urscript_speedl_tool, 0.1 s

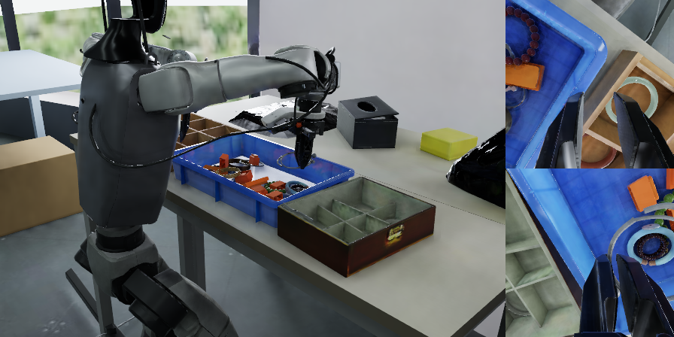R 101 354 914, -9 99 -7, -31 4 95, 5. L -184 359 1099, -12 97 -21, -97 -6 25, 21. Camera 454, 0 37 93, 100 0 0

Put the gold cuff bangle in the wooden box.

speedl(in_tool([-0.069, -0.033, -0.006, -0.11, 0.14, 1.40]), a=5) # right
rq_move(255) # right
speedl(in_tool([0.038, -0.216, 0.016, 0.10, -0.19, 1.43]), a=5) # left
rq_move(187) # left
